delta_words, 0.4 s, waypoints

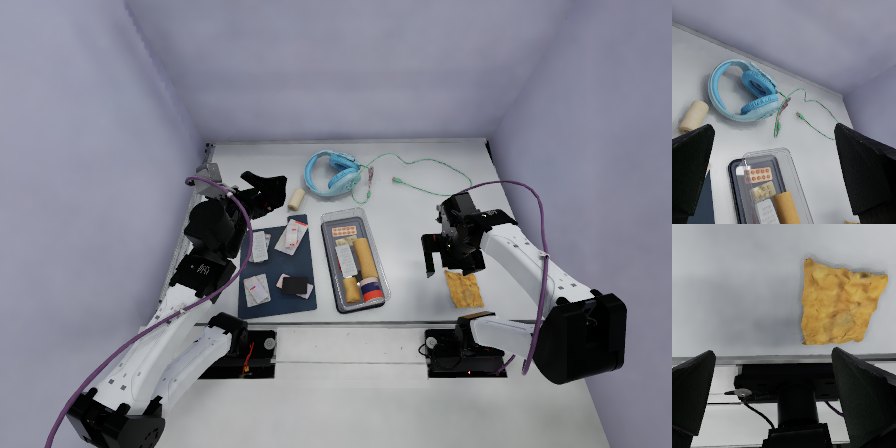R 304 751 291, 1 99 13, 100 -1 4, 96. L -164 525 417, 17 1 99, 77 -62 -13, 96. Camera 846, 0 86 51, 100 0 0

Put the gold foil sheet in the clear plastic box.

R right 80 down 56 near 24 tipaway 1 ccw 1 tipleft 1 open 1 L right 0 tipaway 0
